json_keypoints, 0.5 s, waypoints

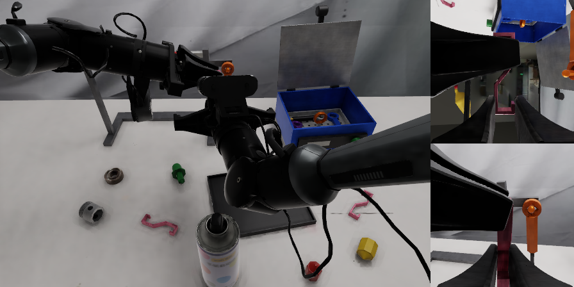R 450 4 189, 97 21 -11, 20 -97 -11, 9. L 451 12 237, 19 -91 -37, 97 22 -4, 18. Camera 16 -12 480, 73 4 -68, 1 -100 -5
{"right": {"points": [333.2, -21.3, 202.5, 446.8, 18.4, 190.7, 452.6, -10.1, 187.4]}, "left": {"points": [428.5, 120.9, 281.4, 469.5, 15.9, 236.1, 432.9, 7.6, 237.8]}}

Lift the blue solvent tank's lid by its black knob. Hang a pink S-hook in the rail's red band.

{"right": {"points": [333.3, -22.1, 202.1, 447.9, 12.9, 190.1, 451.9, -6.6, 187.8]}, "left": {"points": [428.2, 122.9, 282.3, 477.3, 19.7, 236.7, 424.6, 7.8, 239.0]}}
